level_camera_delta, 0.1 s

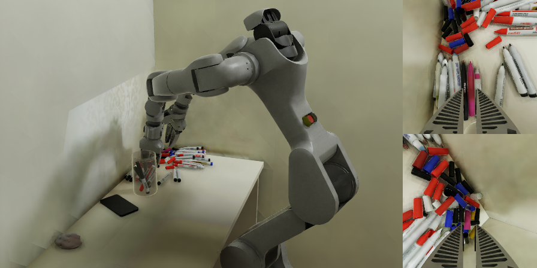R -159 839 2175, -28 91 32, -52 -42 74, 25. L -228 860 1898, -13 97 21, 96 18 -22, 25. Base. Camera 894, 0 34 94, 100 0 0

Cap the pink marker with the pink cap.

R504507500500500499502 L502502502499500500499 B500500500
